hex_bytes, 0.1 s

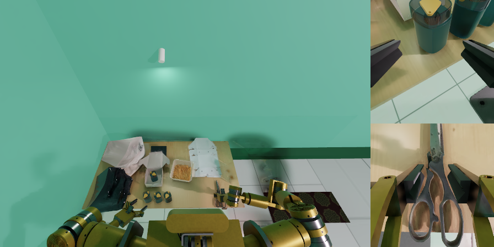R 269 1305 486, 0 88 47, 100 -1 2, 34. L -317 1271 405, 38 65 66, 87 0 -49, 80. Camera 1333, 0 72 69, 100 0 0

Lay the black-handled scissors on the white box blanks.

8BF7BE8008197DD7C9FEB800800800800800800203
